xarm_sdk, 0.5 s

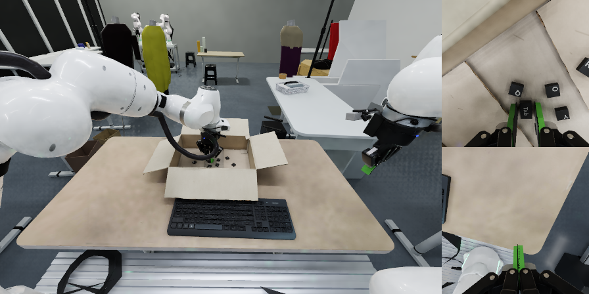R 314 -474 214, 0 0 -100, 34 -94 0, 0. L 566 24 23, 0 0 -100, -49 -87 0, 25. Camera -53 -23 574, 79 -1 -61, 0 -100 2
right.set_servo_cartesian([313.8, -474.1, 213.8, 180.0, -0.2, 20.1])
right.set_gripper_position(0)
left.set_servo_cartesian([565.5, 24.0, 23.3, -179.8, -0.1, -29.6])
left.set_gripper_position(247)

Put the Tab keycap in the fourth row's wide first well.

right.set_servo_cartesian([313.8, -473.9, 213.7, 180.0, -0.2, 20.2])
right.set_gripper_position(4)
left.set_servo_cartesian([566.7, 23.4, 22.9, -179.7, -0.1, -29.6])
left.set_gripper_position(1)
